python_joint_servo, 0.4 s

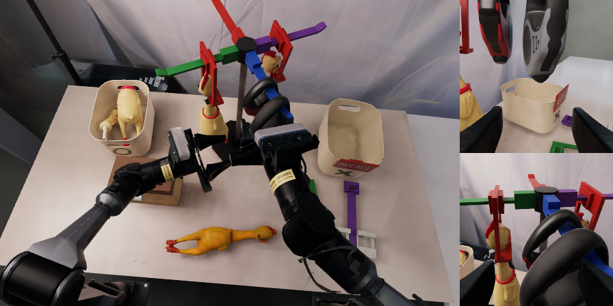R joints 51 79 -78 -64 37 67, 347 -40 453, 93 31 -19, 31 -95 0, 68. L joints -16 94 -51 65 -60 -50, 345 35 321, 42 -91 0, -91 -42 1, 61. Camera 53 10 902, 44 2 -90, 9 -100 2
right.servo_j([0.894, 1.377, -1.367, -1.119, 0.647, 1.177])
right.gripper.move(0.068)
left.servo_j([-0.280, 1.632, -0.891, 1.130, -1.054, -0.874])
left.gripper.move(0.061)

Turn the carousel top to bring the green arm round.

right.servo_j([0.538, 1.296, -1.281, -0.398, 0.279, 0.421])
left.gripper.move(0.062)
